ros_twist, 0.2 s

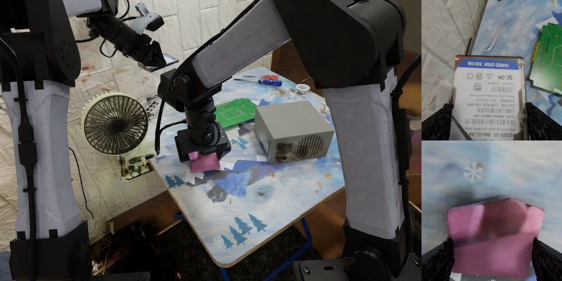R 299 22 20, 18 0 -98, 21 -98 4, 72. L 549 144 179, 46 -50 -73, -74 -68 -1, 67. Camera -153 12 461, 76 -1 -64, -5 -100 -4

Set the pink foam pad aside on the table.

right_twist: {linear: {x: -0.002, y: -0.002, z: -0.034}, angular: {x: 0.00, y: 0.00, z: 0.00}}
right_gripper: {position: 0.055}
left_twist: {linear: {x: 0.000, y: 0.000, z: 0.000}, angular: {x: 0.00, y: 0.00, z: 0.00}}
left_gripper: {position: 0.056}
